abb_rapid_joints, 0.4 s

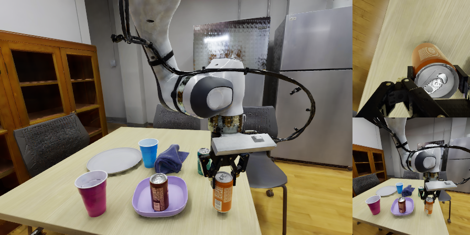R joints -25 27 -11 -127 11 155 -66, 438 -330 106, 1 0 -100, -35 94 -1, 58. Camera -16 -301 427, 94 22 -26, 21 -98 -4
MoveAbsJ [-25.5,26.8,-10.7,-127.4,10.8,154.9,-66.4], vmax, fine, tool0;
g_MoveTo 58.0;

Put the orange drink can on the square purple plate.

MoveAbsJ [-10.5,12.4,-11.7,-132.8,3.1,145.1,-45.8], vmax, fine, tool0;
g_MoveTo 17.8;
